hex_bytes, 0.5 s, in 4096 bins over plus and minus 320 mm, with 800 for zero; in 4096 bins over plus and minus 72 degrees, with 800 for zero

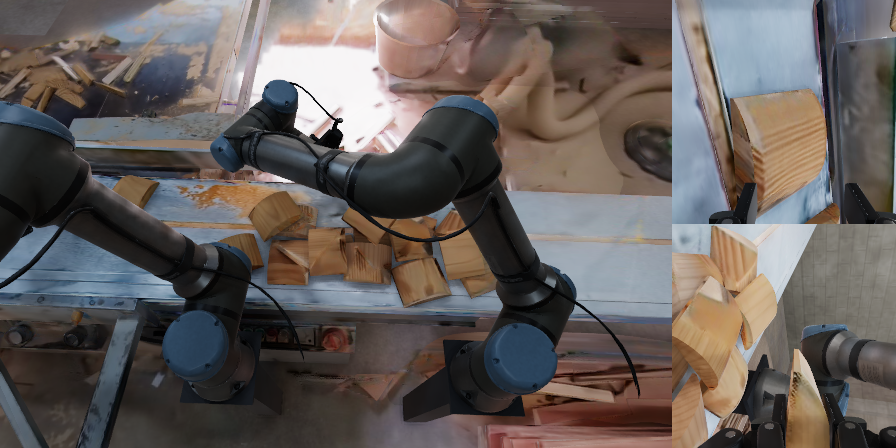R 90 764 523, 85 22 -49, 21 -98 -7, 28. L -763 862 553, 18 67 72, 16 -75 65, 60. Camera 1037, 1 86 50, 100 -1 0

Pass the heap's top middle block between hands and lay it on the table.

8DE95C82476EA1584CFFD800800800800800800514
